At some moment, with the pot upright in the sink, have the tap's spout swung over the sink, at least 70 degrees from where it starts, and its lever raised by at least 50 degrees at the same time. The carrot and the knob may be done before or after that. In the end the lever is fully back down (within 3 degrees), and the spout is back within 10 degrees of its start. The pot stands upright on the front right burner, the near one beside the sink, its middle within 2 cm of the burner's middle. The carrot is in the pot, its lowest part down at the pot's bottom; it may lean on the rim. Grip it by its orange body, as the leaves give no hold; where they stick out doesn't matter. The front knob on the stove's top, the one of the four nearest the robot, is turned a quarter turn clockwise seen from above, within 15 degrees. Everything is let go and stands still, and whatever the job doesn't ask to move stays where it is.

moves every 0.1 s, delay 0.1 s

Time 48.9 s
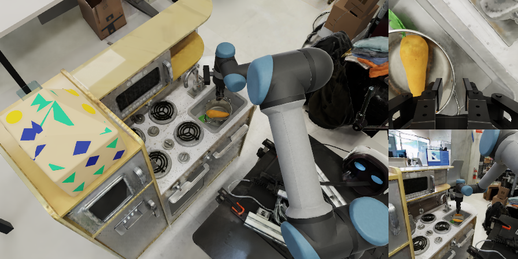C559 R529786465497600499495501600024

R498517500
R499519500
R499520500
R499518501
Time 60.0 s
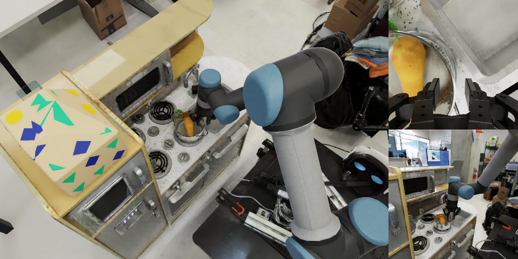C559 R510770420494600500599506516030

R503476499501500500512
R503480499501500500512
R504478498500500500511
R504477497
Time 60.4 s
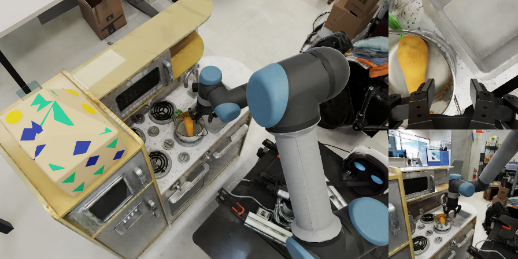C559 R511766419494600500599506516042

R504480497
R504478497
R505476496
R504479497
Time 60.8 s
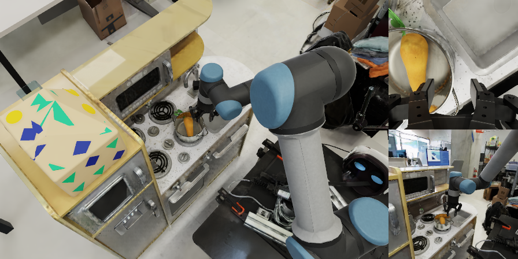C559 R512762418494600500599506516042

R503484498
R502488499
R501492499
R501493499
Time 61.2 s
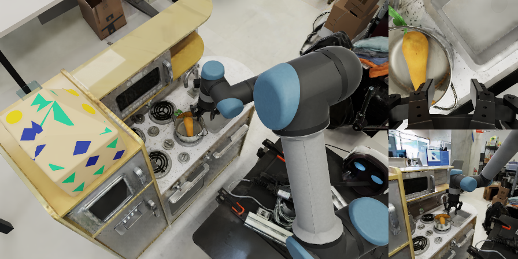C559 R512760418494600500599506516042

R501494499
R500495500
R500497500
hold
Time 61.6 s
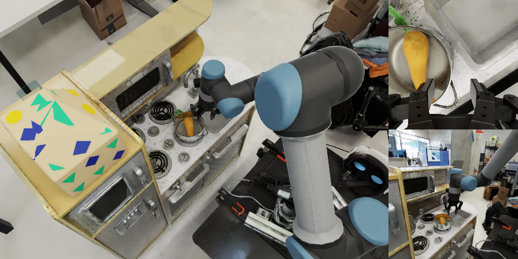C559 R512758418494600500599506516042

hold
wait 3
R498501498500501500500
R493503493500505499500
R486505485500510499500
